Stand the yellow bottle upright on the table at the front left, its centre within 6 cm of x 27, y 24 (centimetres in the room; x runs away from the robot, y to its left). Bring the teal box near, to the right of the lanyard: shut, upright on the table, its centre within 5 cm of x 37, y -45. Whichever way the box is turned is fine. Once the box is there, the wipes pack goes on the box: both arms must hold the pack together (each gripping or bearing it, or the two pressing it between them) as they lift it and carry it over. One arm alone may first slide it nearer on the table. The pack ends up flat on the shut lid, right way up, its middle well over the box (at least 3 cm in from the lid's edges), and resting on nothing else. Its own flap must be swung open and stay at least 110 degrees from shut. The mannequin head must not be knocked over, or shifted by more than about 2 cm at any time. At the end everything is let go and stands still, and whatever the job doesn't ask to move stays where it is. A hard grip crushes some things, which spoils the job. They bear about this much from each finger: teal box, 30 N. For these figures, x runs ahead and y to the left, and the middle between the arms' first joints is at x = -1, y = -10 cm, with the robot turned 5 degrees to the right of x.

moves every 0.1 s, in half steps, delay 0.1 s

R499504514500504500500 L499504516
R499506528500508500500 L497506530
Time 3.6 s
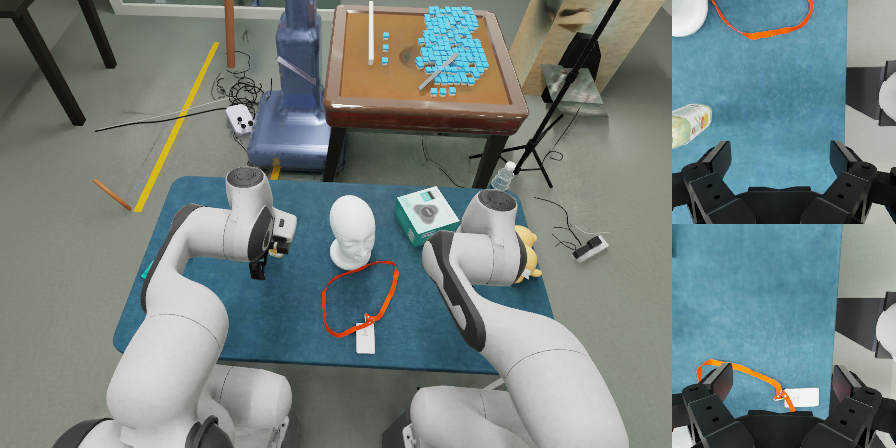C556 R579724353501600495495495400085e570635239 L457721367498600498489498401085e446635250

R497518570502518502500 L495512552
R497530606500530502500 L492518572
R493544645498538504500 L488526591
R490554667496544504500 L483530603
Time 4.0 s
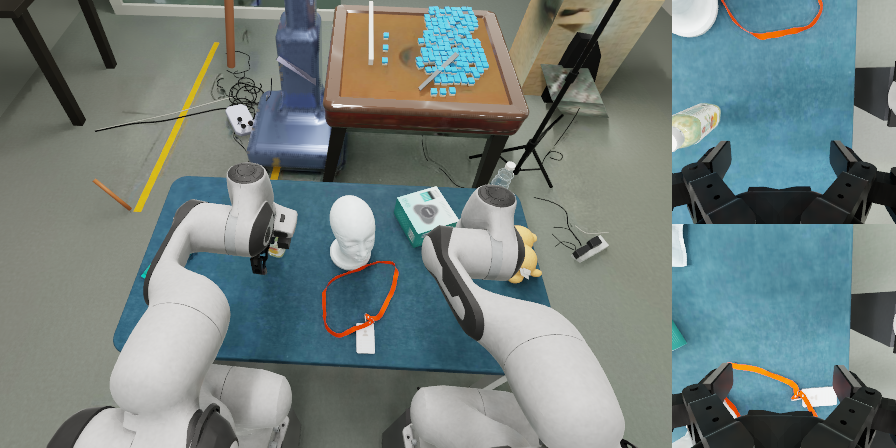C556 R579724361501600499486500401085e570633246 L458721372498600500489500401085e446633255

R489562683496546506500 L481532609496502500500
R487564689496548506500 L479532613
R487564691496548508500 L477532613
R487562691496548508500 L480532615498502500500
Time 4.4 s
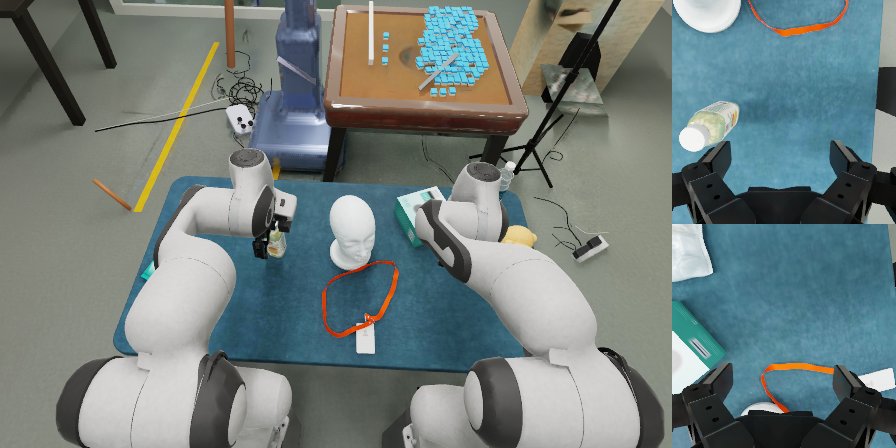C556 R579730385500600501465501406085e572628271 L457724385499600500490500401085e447629270

R489560691498550508500 L480532615
R489560693498550508500 L479532613
R489560693500550508500 L479534613
R489560693500548506500 L481536613
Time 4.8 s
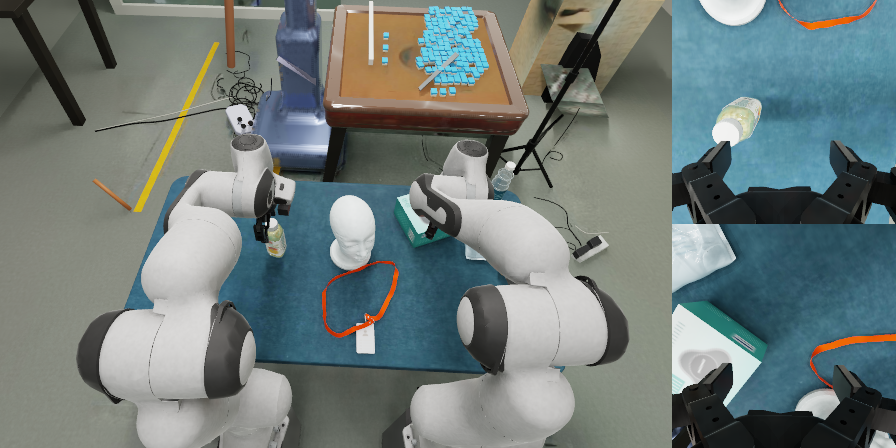C556 R578737410498600503443501418085e575631297 L455727400500600500490500400085e448627285

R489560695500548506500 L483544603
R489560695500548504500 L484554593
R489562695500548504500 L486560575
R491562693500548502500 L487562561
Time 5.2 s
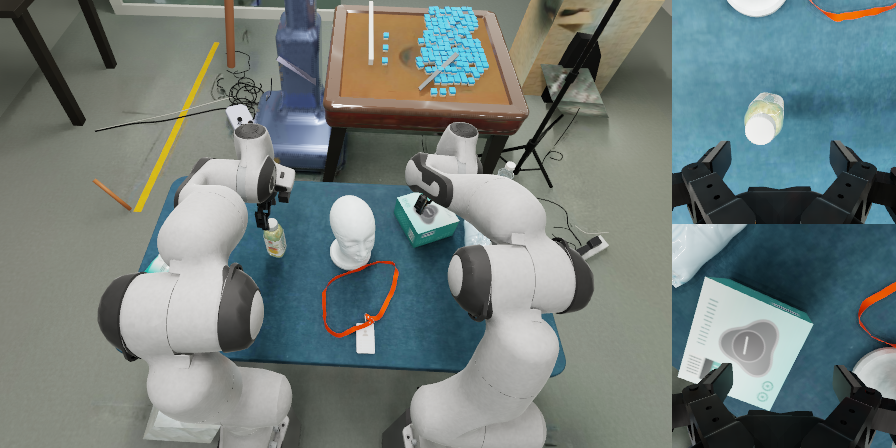C556 R577743435496600506425501434085e577641319 L453732412499600500490500400085e449628299

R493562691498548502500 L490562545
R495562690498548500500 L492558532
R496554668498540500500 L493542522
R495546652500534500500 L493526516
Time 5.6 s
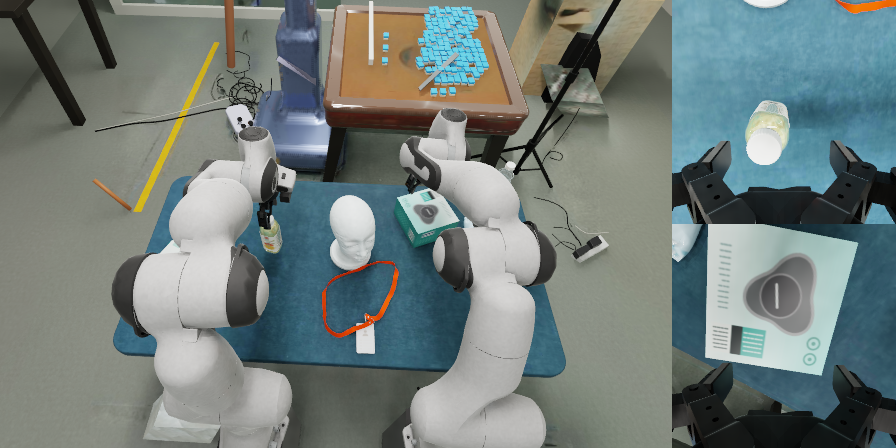C556 R577751459495600507412499453085e577658337 L453740417499600499490499401085e450630307

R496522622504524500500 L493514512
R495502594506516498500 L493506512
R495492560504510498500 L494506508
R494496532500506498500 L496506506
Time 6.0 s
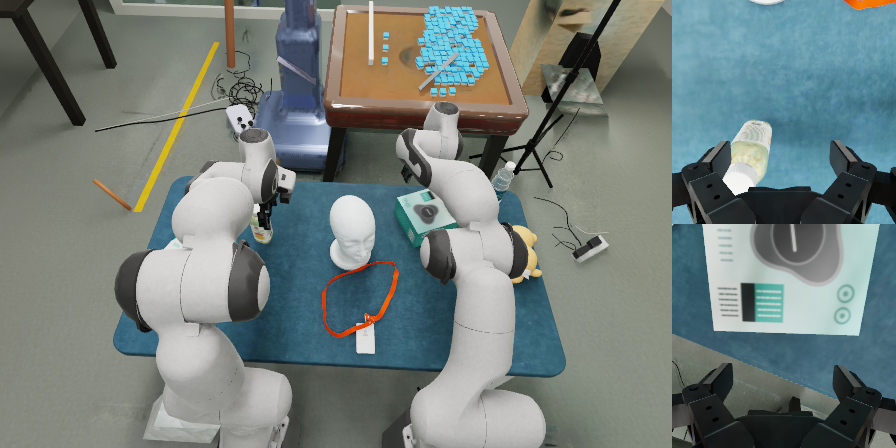C556 R577756474496600509407499464085e576675349 L452742419499600499489499401085e450631309

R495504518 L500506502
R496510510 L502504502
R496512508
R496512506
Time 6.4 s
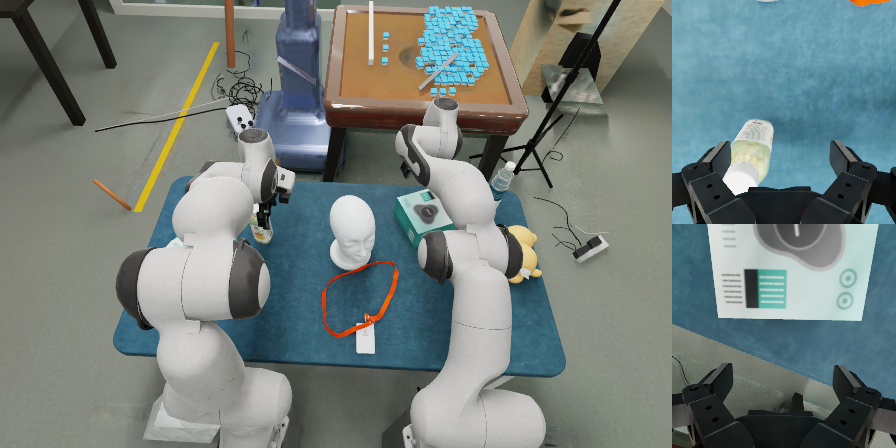C556 R577755476496599509406500465085e576680350 L452743419499600499489499401085e450631310

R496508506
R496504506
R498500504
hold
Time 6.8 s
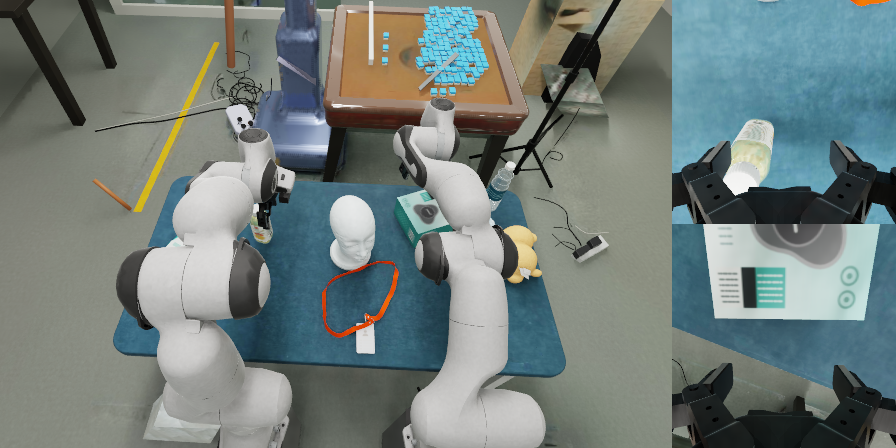C556 R576756477497600508406500466085e575682351 L452743420499600499489499401085e450631310

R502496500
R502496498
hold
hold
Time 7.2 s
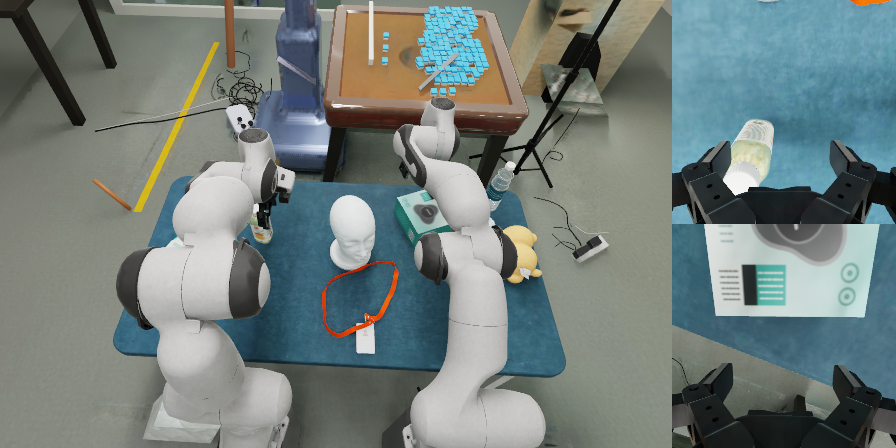C556 R576756478497600509406500466085e575683352 L452742420499600499489499401085e450631311

R500500496
R500500496
R500500496
R500500496
R500500496 L483492515
R500500496 L466484532
R500500496 L443488553
L421496568
L421508566
L429518562
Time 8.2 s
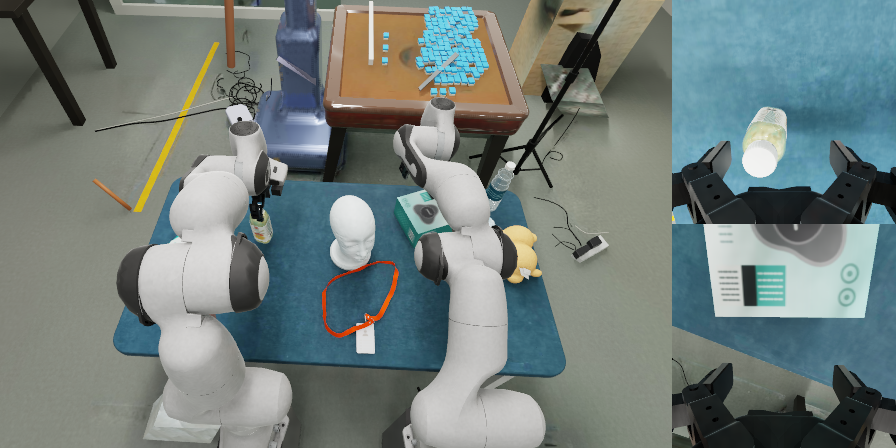C556 R576756477497600508406500466085e575683352 L445740426499600502489502401085e449632314

L456518542494500498500
L477514525494502498500
L490506510494502498500
L494500502
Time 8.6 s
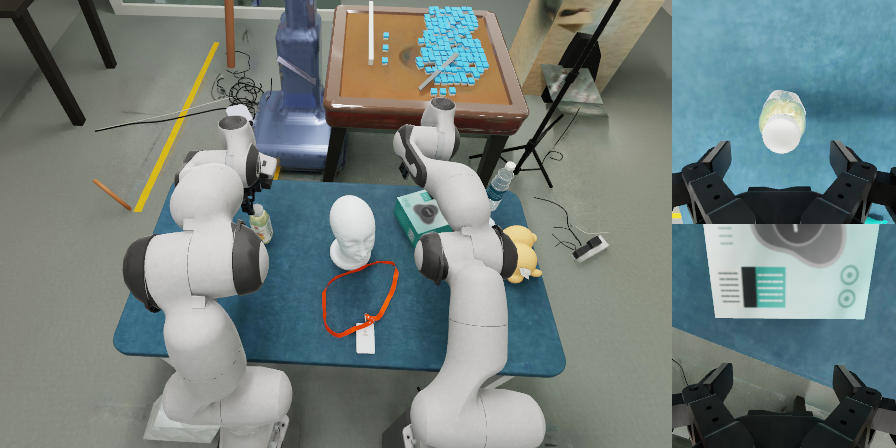C556 R576756477497600508406500466085e575683352 L438742433500600502489502401085e447635320

L494498498
L494498496
L494500498
L494502500
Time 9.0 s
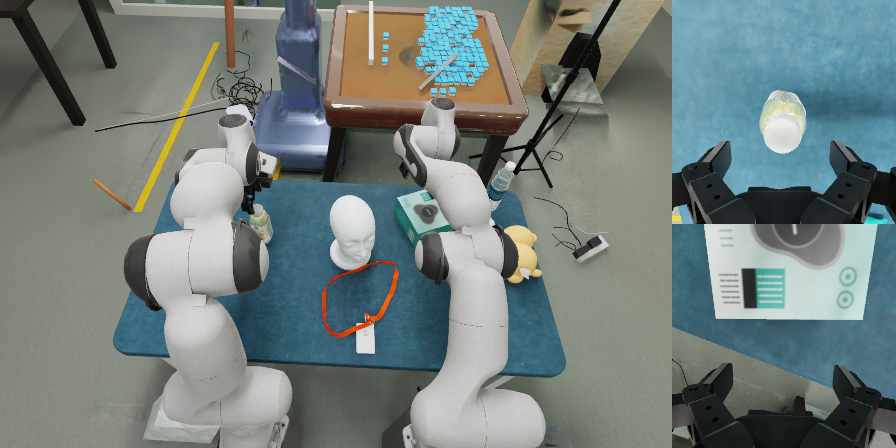C556 R576756477497600508406500466085e575682351 L438742433500600501488501401085e447636321

L496504500
hold
hold
hold
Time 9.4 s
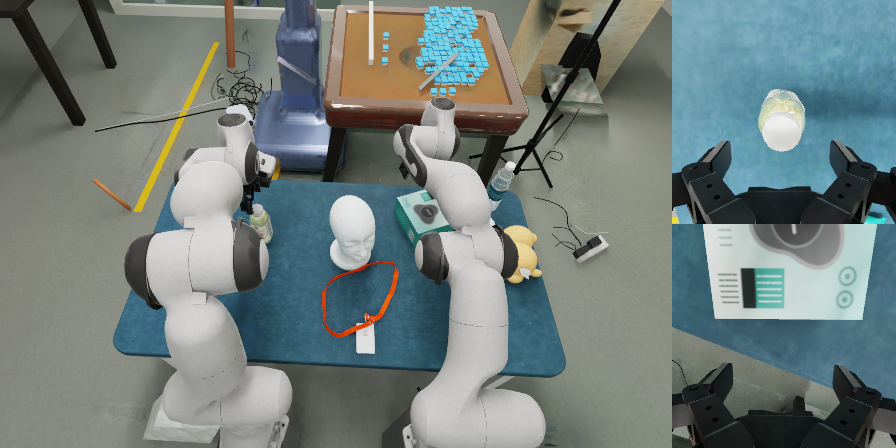C556 R576756477497600508406500466085e575682351 L438742433500600500488500401085e447636322

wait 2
R500520492 L502510498
R499536484 L504520498
R497560478 L504534498
R497574474500498500500 L506542498
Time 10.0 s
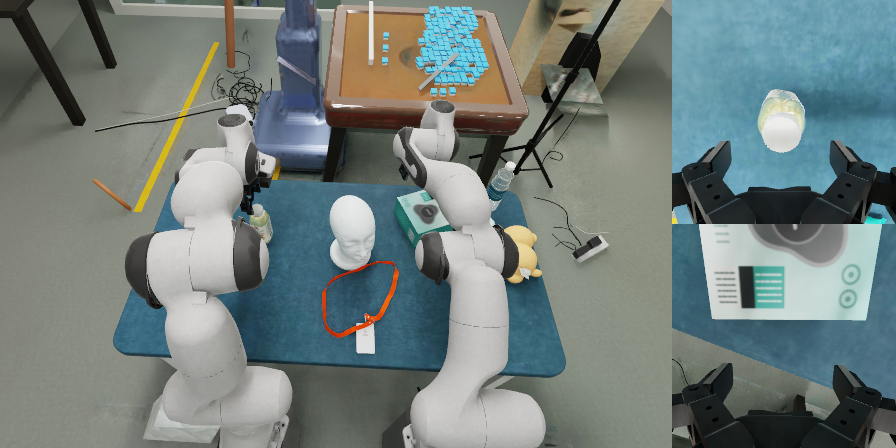C556 R576759477497600509406500466085e575682351 L438743433500600499488499401085e447636322

R497578478 L506546500
R499580482 L508548502
R499566488 L510546502
R500556496 L510544500
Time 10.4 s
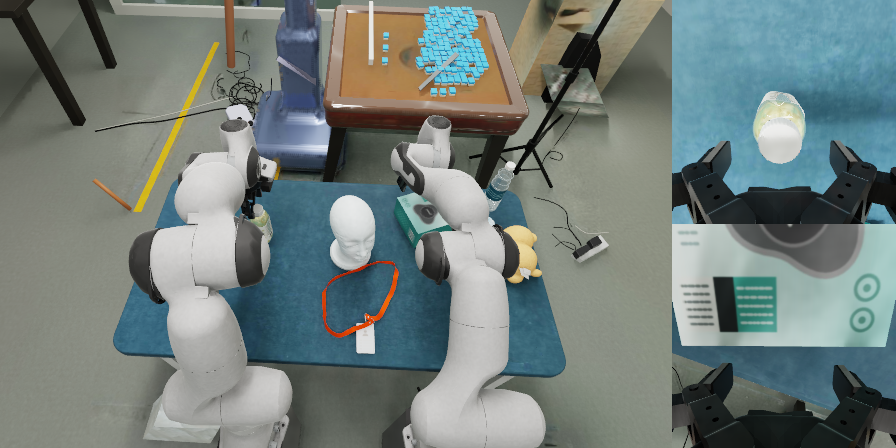C556 R576771474497600509406500466085e575681351 L438749433500600497489497401085e447638325

R500536502 L510532500506500500460
R500522506 L510520500506500500460
R498512508 L510510500506500502460
R498506508 L510506502506500502460
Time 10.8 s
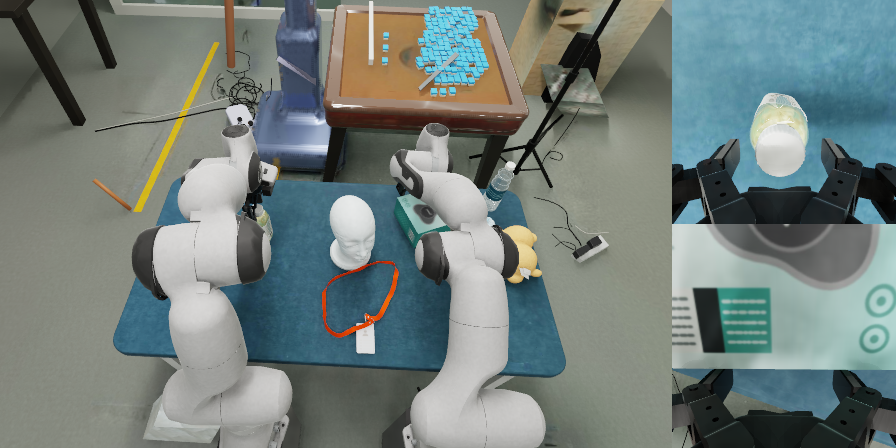C556 R576776473497600509406500467085e575682351 L438753433500600497489497401066e447639327

R498506508 L510504502506500502460
R500506508 L508504500506500502460
R500506508 L508504498506500502460
R500506508 L506504498504500502460
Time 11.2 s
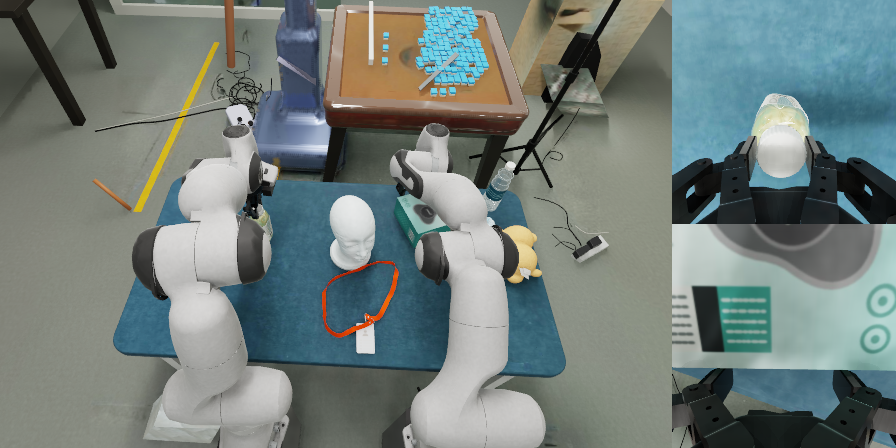C556 R576776473497600509406500466085e575682351 L438753433500600498489498401041e447639327

R500502508 L506504498504500502460
R500500506 L506504498
R500498504 L504506500
L502506500
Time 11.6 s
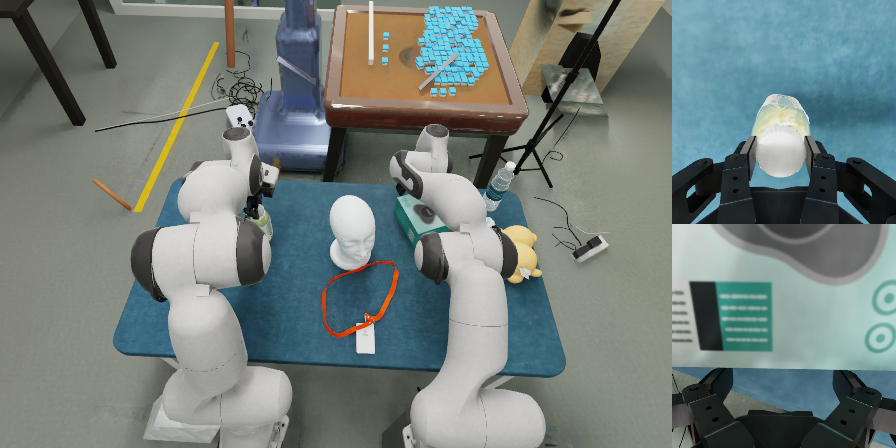C556 R576777473496600509406500465085e575683352 L439753433500600500488500401040e447638326

L502506500
L502506500
L500506500
L500506500
L500506500
L500506500
L500506500
L500506500
L500506500
L500506500
L500506500
L500506500
L500506500
L500506500
R505500488 L500482496
R509500476 L498458490
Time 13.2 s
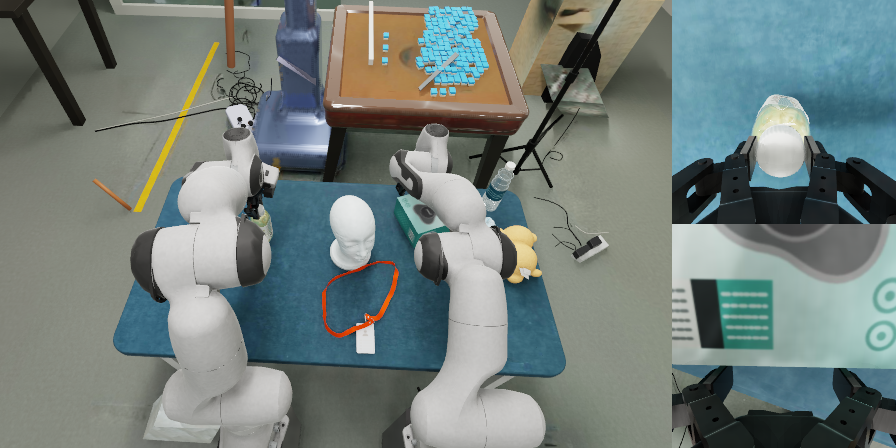C556 R576777474497600509406500465085e575683352 L439753433500600500488500401040e448638325

R520498457498506500500 L486446451
R527496441496510500500 L474436409
R536490420496516498500 L459440366
R539486400494520498500 L446446338
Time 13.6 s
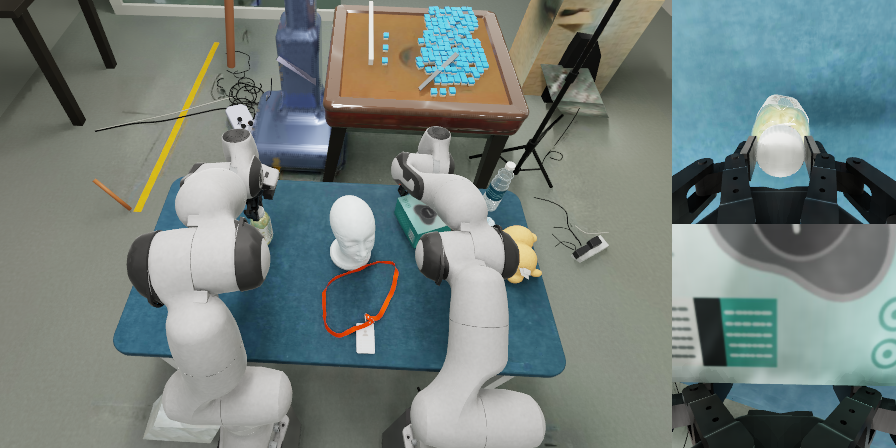C556 R578778470497600508406500467085e575680351 L439751428500600500488500401040e447635320

R538486384494522498500 L439454323
R536488372492520498500 L437460321
R527488365492518498500 L441464321
R521490361492516500500 L443466325
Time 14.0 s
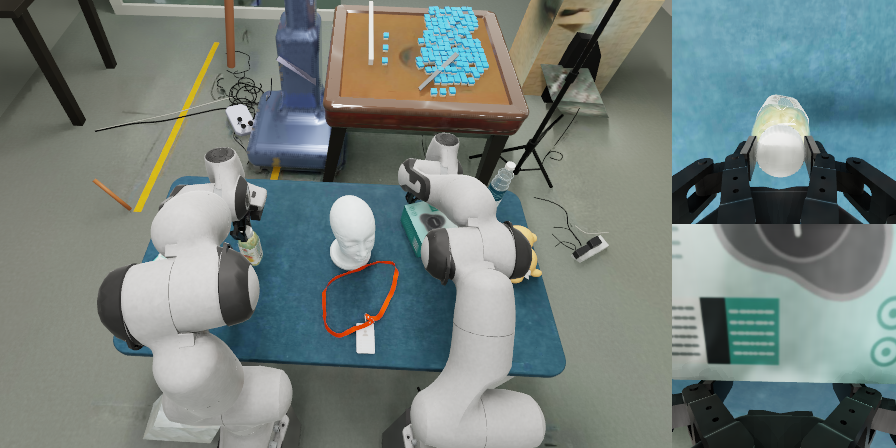C556 R585778459500600504403501475085e576670346 L432748405500600498490498401040e446629302

R515488361492512500500 L445466326
R511488359494510500500 L448466328
R507488361496508500500 L448466330506504500490
R505488362 L448466330506504500490
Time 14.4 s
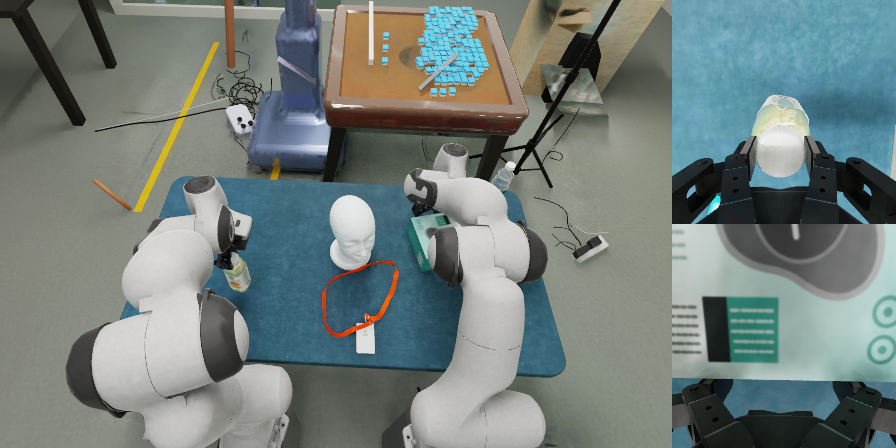C556 R589777444500600500402500480085e576659339 L425748381500600498490498401040e446628281

R503490360 L452470340
R503490358 L457470348
R503490358 L466480385
R503488360 L476490419
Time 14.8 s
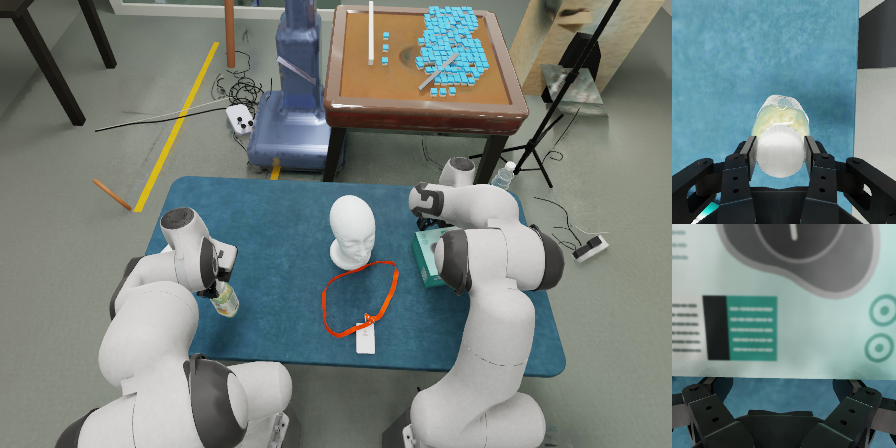C556 R591777428500600498401500483085e577650331 L419748360501600499490499401040e449631259

R501488364 L484502453
R501488366504494500500 L485512473
R500488384504494500500 L481514487
R497490400504494500500 L478512495
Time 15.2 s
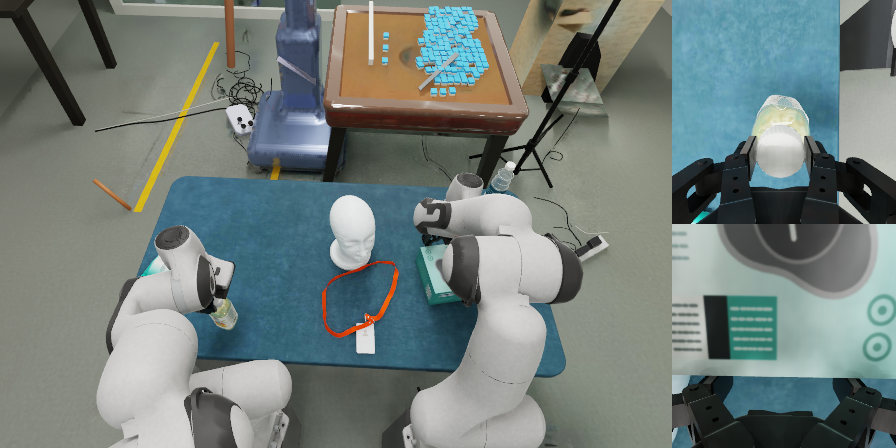C556 R593777413500600498401500484085e577643322 L419751352501600500489500401040e452635251

R494490428502494500500 L476510499
R492492450502494500500 L474508499
R492494466504494500500 L476506499
R493496474504494498500 L476506497
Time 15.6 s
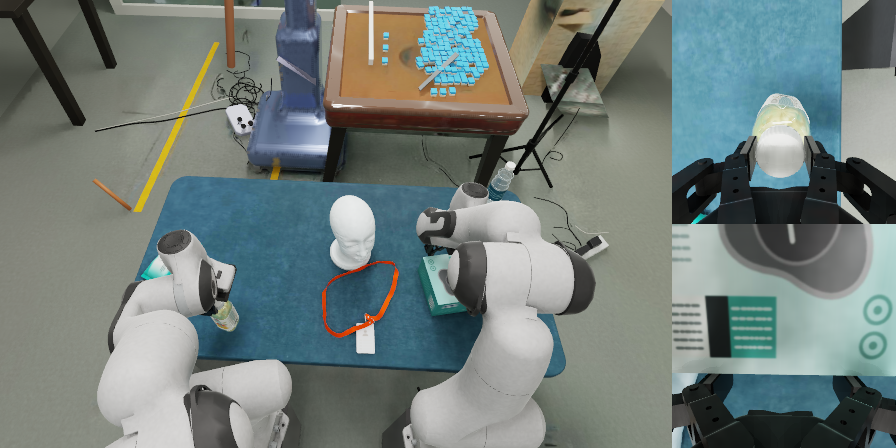C556 R594776405499600498401499484085e577639317 L419753352501600501489501401040e451634251

R493498476504494498500 L478506497
R493498476502494498500 L478506497
R493498478502494498500 L478506497
R493498482 L478506497
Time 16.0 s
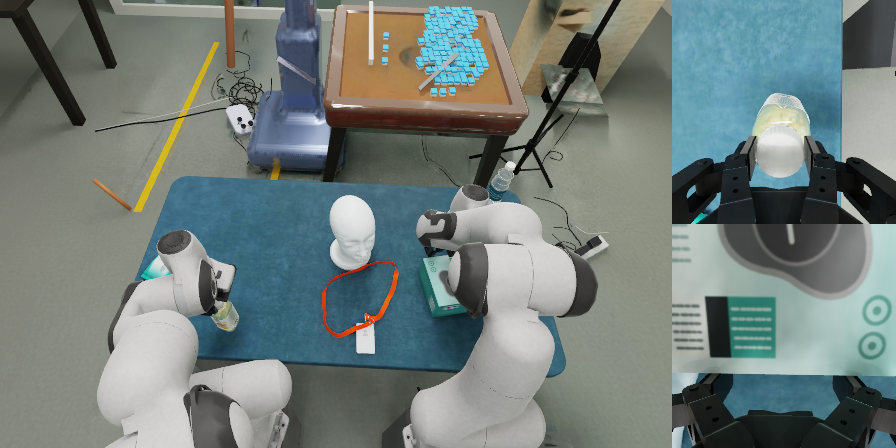C556 R594776404500600499401499483085e577638316 L419753352501600501489502401040e451634251

R494498490 L478506497
R496498498 L480506497
R500500502 L480506497
R502502506 L480506497
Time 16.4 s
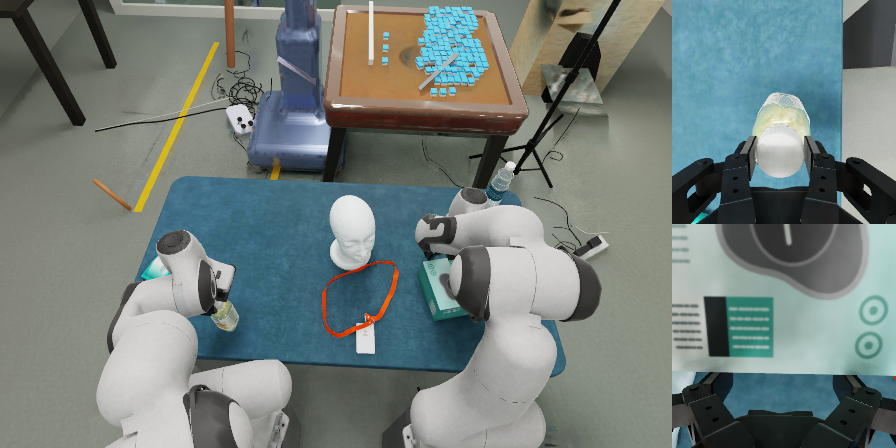C556 R593775402500600500402500481085e577637314 L419753352501600502489502401040e451634251

R502502506 L480506497
R502502506 L480506497
R502502506 L480506497
R502502506 L480506497
R502502506 L480506497
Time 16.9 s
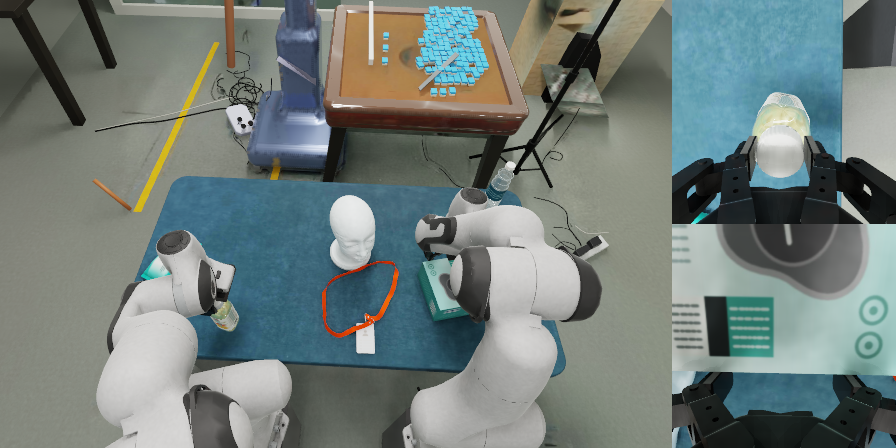C556 R593775402500600500402500481085e577637314 L419753352501600502489502401040e451634251

R502502506 L482506497
R500502506 L482506497
R499482518 L482506497496500502540
R495462530 L482506497496500502540
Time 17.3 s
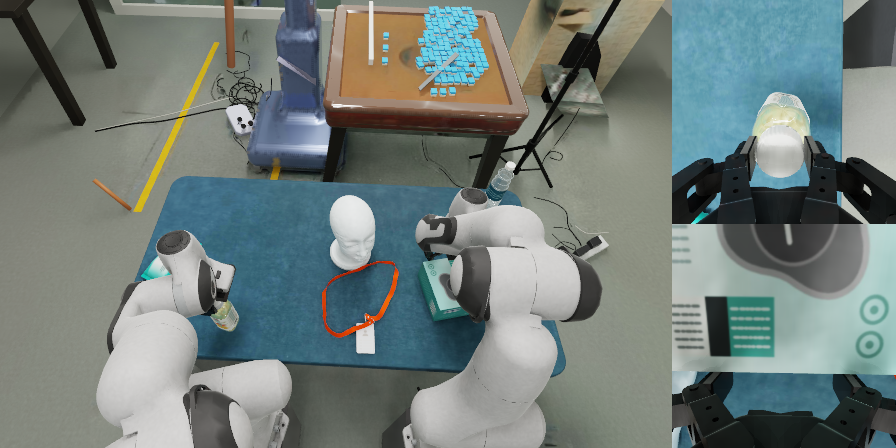C556 R593775402500600500402500481085e577637313 L419753352501600502489502401040e451634251

R495424526 L482506497496500502540
R493390512 L482506495496500502540
R467380474500486506500 L484478495494500500533
R439380439504474510500 L486448497496500500524
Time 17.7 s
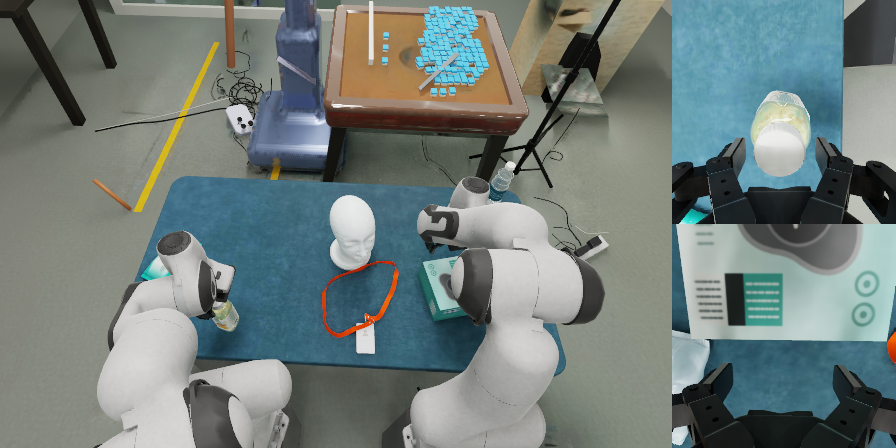C556 R593767406501600501402501481085e577636310 L418754352500600501489501401066e451634252

R403414399509456516500 L473414513498504500515
R375448368513444519500 L459388526498506498505
R356474349515438523500 L429410554498512496500
R350486345519434525500 L404442577496518494500
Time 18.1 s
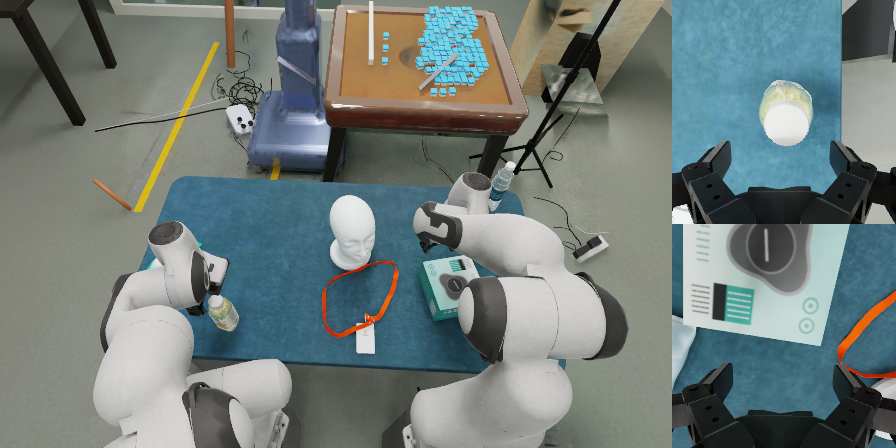C556 R581754397495600505407497463085e575630295 L414746355499600502487501401085e451634253

R345490355521434525500 L386478594492522492500
R343490367523432527500 L377506606488524493500
R336492388523438525500 L376526622488524493500
R331494404521444523500 L376538632490524492500
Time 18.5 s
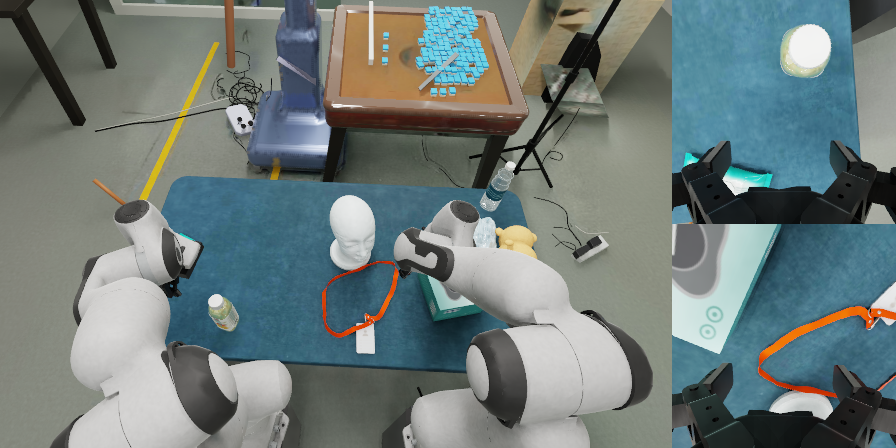C556 R559754379482598509425492435085e574627277 L397741366501600502477503403085e445630266

R326500424519452519500 L380548634492522492500
R323504439517456517500 L382554634492522494500
R322510457515460515500 L388560632494520494500
R320514471513462515500 L392566631494518494500
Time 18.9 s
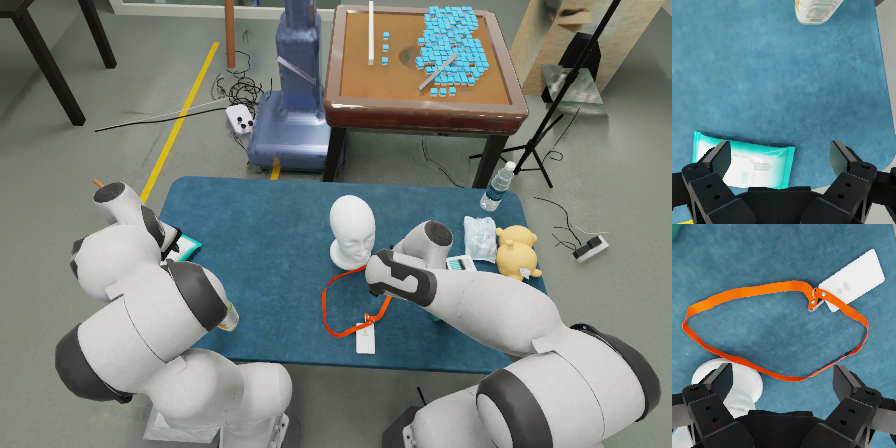C556 R532753369471595511443493418085e574627271 L379748381503600500467501405085e437629295

R323524489511464513500 L398572629496516494500
R320532503511464513500 L402578627498516494500
R321544525511464513500 L406582625498516494500
R320554541511464511500 L410584627498516492500
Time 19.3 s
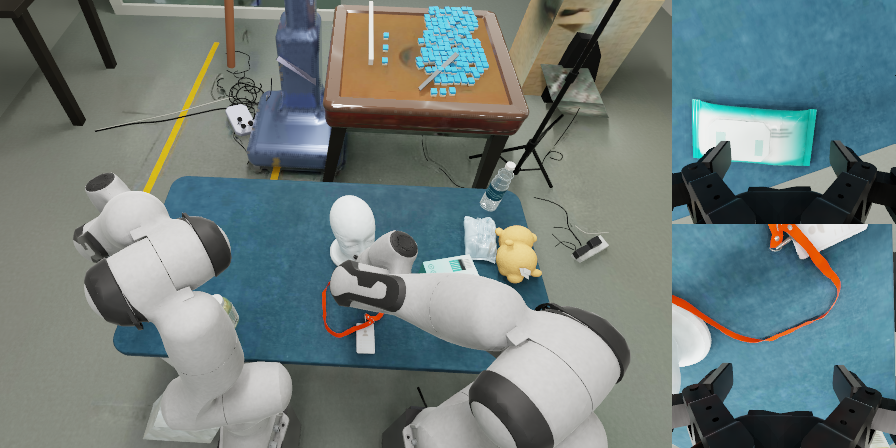C556 R506754365463592512459495409085e569627277 L363760395503600497461499408085e432638322

R329566558508468510500 L420580626500514492500
R337574572506474508500 L428576624499514488500
R346582588504480508500 L451554605499512488500
R355586599504482508500 L468534588501508488500
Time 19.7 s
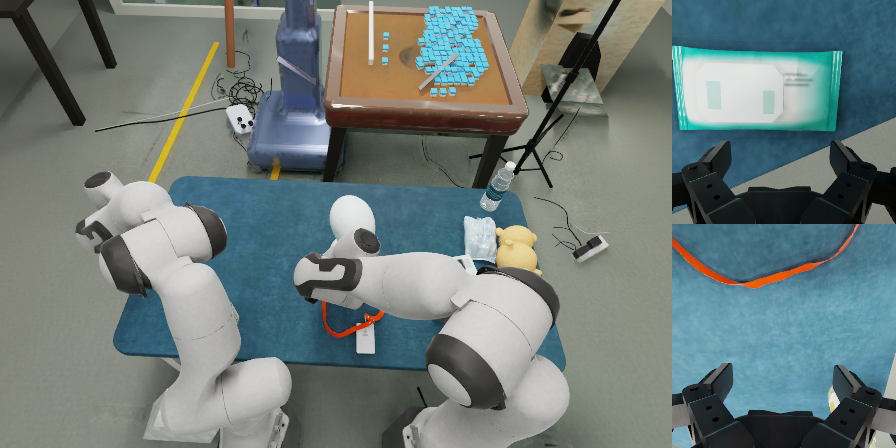C556 R483760371458590509474498403085e556632293 L348774407502600495455497411085e424653339

R363588607504484508500 L491508569503506488500
R371590612506486508500 L509488554503504488500
R395576595506488506500 L520476543503502488500
R418562576506490506500 L524472537505502488500
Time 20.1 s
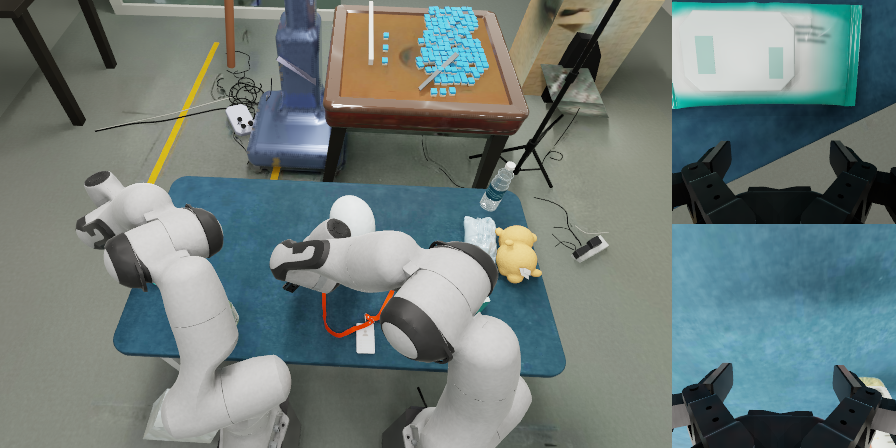C556 R465770384455589507481498402085e544641310 L342780412502600494453495412085e419662345

R446540549504492504500 L526472533505502488500
R465520530504494502500 L528474531505502488500
R479508515504494502500 L523478525504500490500
R486500509504494502500 L519484515502500494500
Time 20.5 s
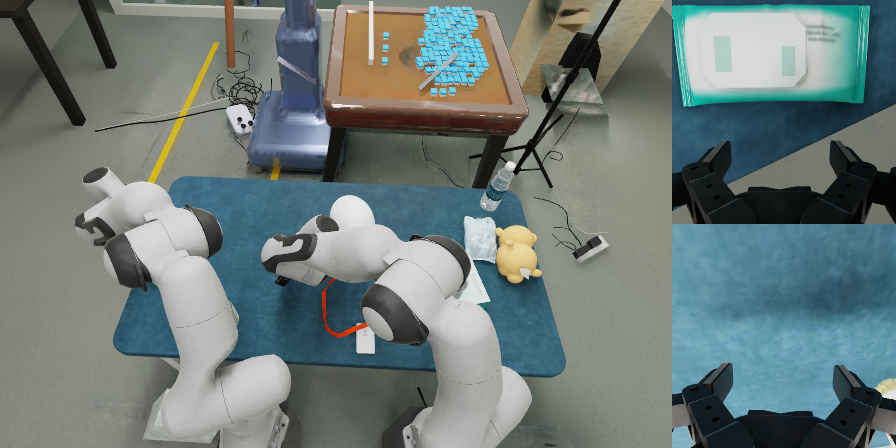C556 R458777391453588507483498402085e538649317 L344778416505600495452498412085e419662345

R490500504504494500500 L512492505
R492502502504494500500 L506498498
R492502500 L504500496
R494504500 L502500494
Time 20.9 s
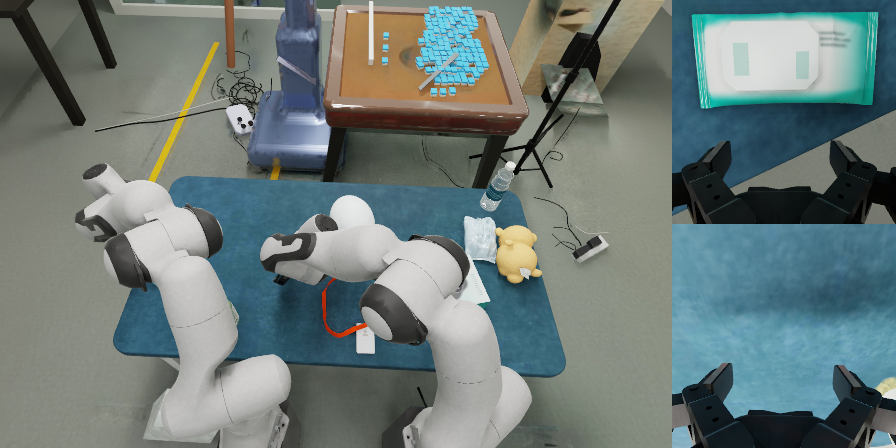C556 R457776391453588507484499401085e538650318 L345777418507600496452500412085e419662345

R498504502 L502498496
R500504504 L502498496
R502502504 L502498498
L504498498
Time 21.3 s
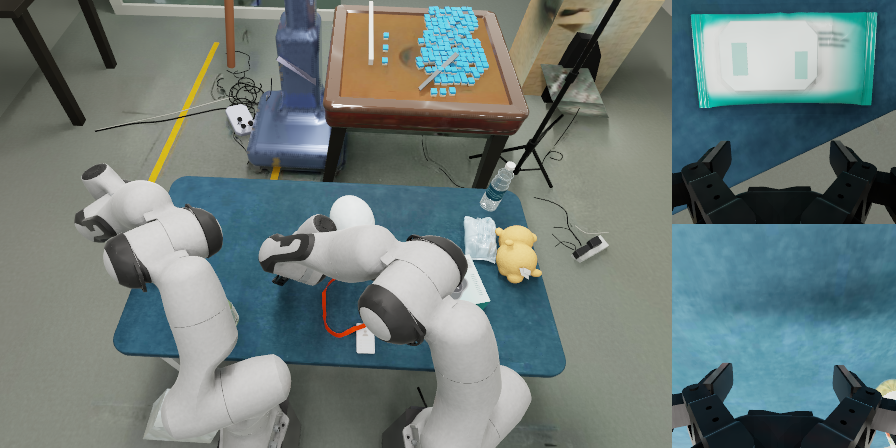C556 R456777391453588507486500401085e537650318 L345777417507600496452500412085e419662345

L504498498
L502498498
L502498498
L502500496
L502500496
hold
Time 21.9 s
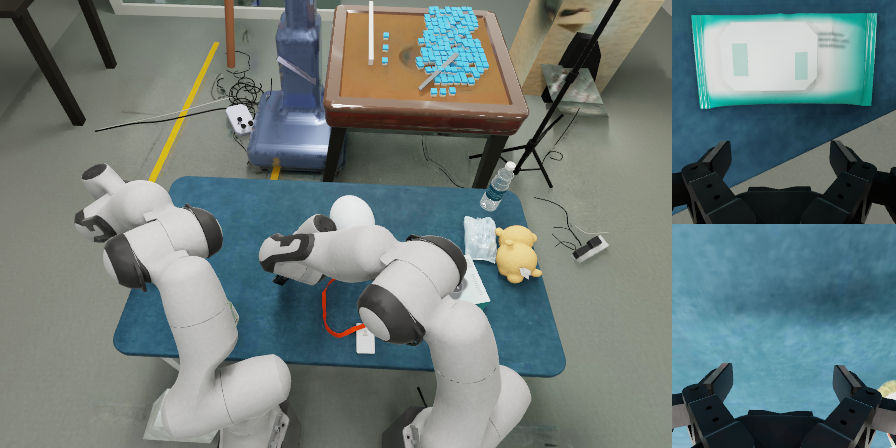C556 R456777392453588507486500401085e537650318 L345777417507600496452500412085e419662345

hold
hold
hold
hold
L496520500
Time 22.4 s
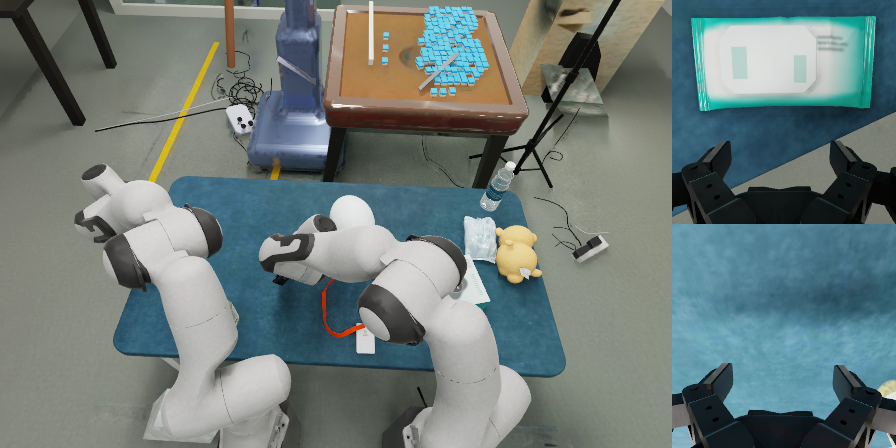C556 R456777392453588507485500401085e537650318 L346777417507600496452500412085e419662344

L492538500
L488560499
L480580501
L482584501
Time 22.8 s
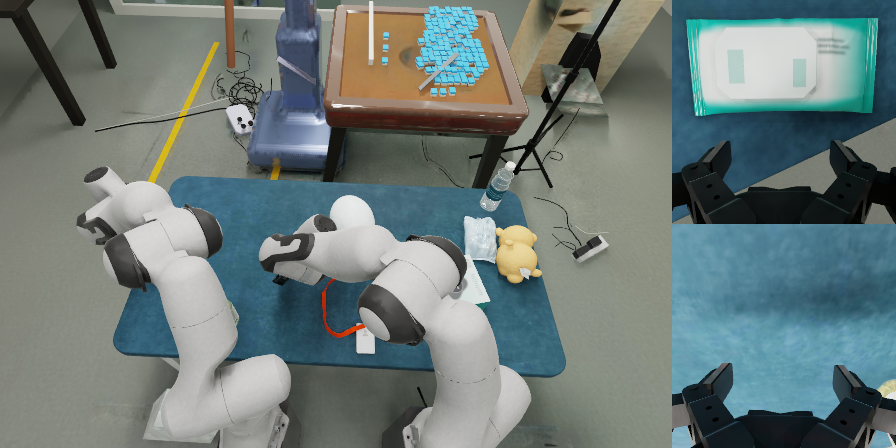C556 R456777392453588507485500401085e537650318 L346780416508600495452500412085e418663345

L488578501
L500558500
L510538498
L518522495
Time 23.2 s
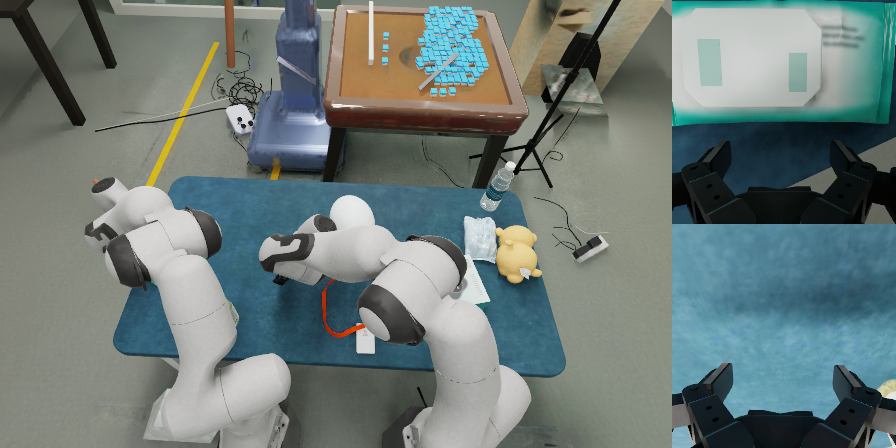C556 R456777392453588507485500401085e537650318 L347789414507600494453498412085e417666347

L522512491504500502500
L533504480504490500500
L541498472504482500500
L558496461502468500500
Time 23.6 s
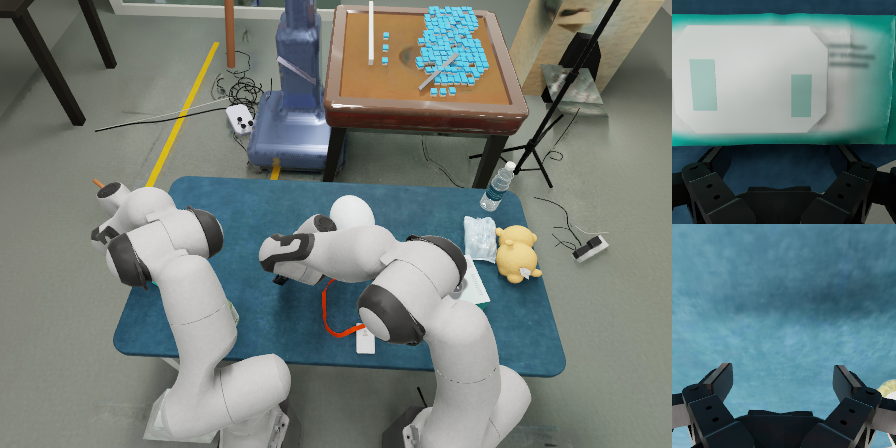C556 R456777392453588507485500401085e537650318 L350792412508600495454499411085e418665346

L572496450500460500500
L588494448500458500500
L598494447500458500500
L604492451500460500500
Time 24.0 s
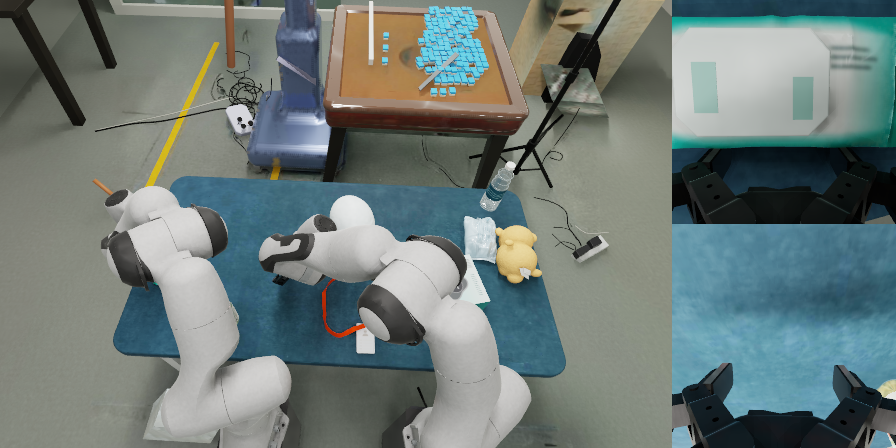C556 R456777392453588507485500401085e537650318 L361792407510599496470500405085e423659344

L606492455500462500500
L604490463500468500500
L603490469500474502500
L603490475502478502500
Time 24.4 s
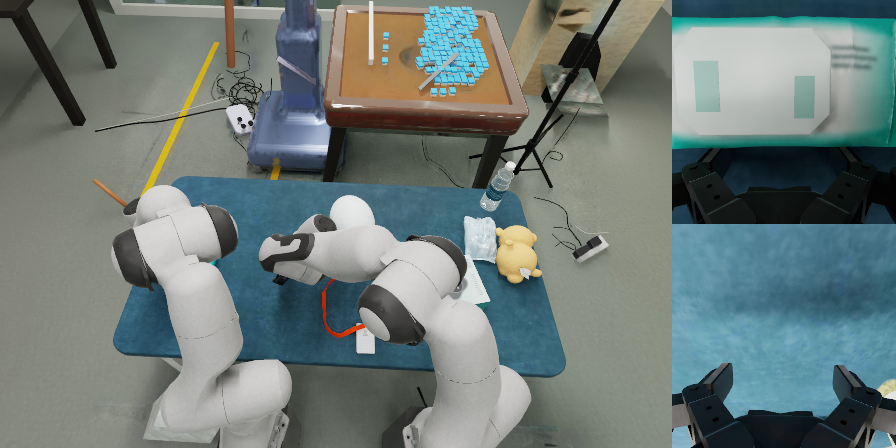C556 R456777392453588507485500401085e537650318 L377792401512599497485499401085e430651340

L603492481502482502500
L603492487502488500500
L604492493502492500500
L602492499502500500500
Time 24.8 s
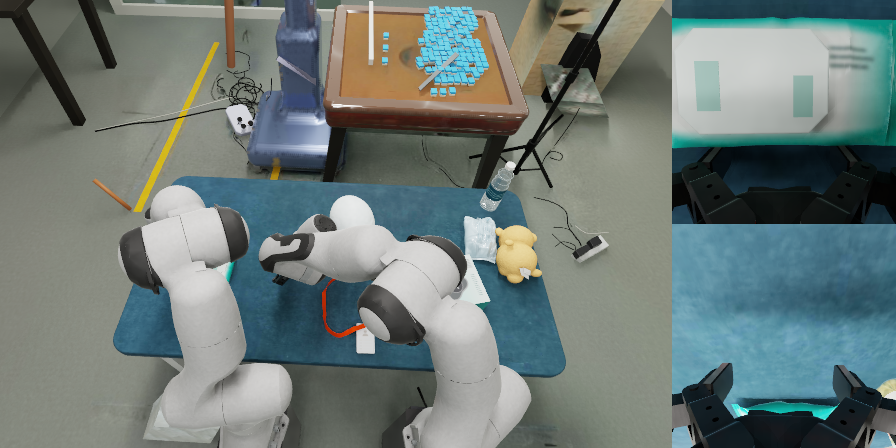C556 R456777392453588507485500401085e537650318 L393792398513599497491498400085e436646336

L600494503504504500500
L588494504504506500500
L576496502504506500500
R496514498 L558496503
